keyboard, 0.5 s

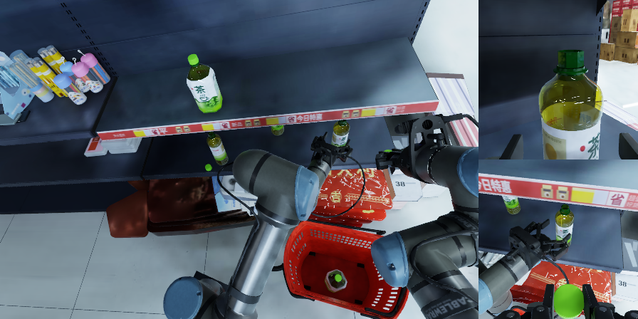R 269 630 366, -8 77 63, 99 0 12, 29. L 226 911 633, 54 17 83, 84 -3 -54, 87. Camera 674, -17 83 53, 98 19 0

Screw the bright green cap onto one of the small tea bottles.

R> x29 L> d9 f3 w13 x4
